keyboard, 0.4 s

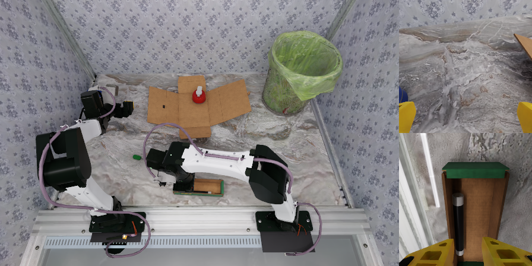R -51 776 232, 6 100 -1, 7 0 100, 23. L -359 740 588, 13 51 85, 99 0 -16, 89. Camera 853, -1 87 50, 100 1 0

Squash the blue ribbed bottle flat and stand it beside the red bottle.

R> x1 L> a44 f1 s7 i2 q6 z4
